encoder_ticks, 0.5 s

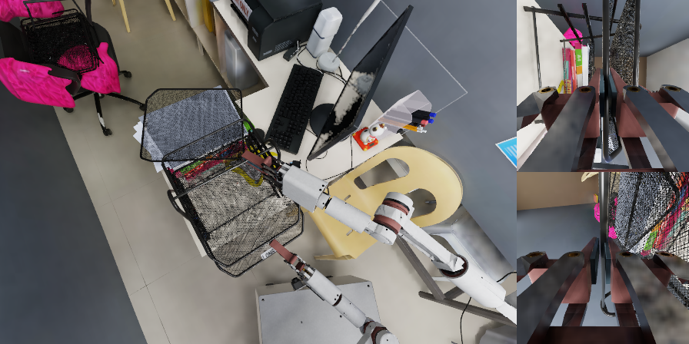R joints 155 -112 -141 -40 35 26 100, 719 314 303, 64 71 -29, -28 -13 -95, 6. L joints -78 -102 146 -90 -71 -99 3, 510 253 175, 72 70 3, -3 -1 100, 4. Torso joints 571. Base. Head 20 38. Camera 533 355 796, 29 -12 -95, -10 -99 9
3814,770,445,1592,2443,2339,3185,6,1156,884,3713,1029,1235,924,2078,4,571,0,0,2048,2276,2480

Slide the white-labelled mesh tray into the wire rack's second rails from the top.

3814,770,445,1592,2443,2339,3185,0,1130,898,3713,1034,1207,917,2079,0,571,0,0,2048,2275,2479
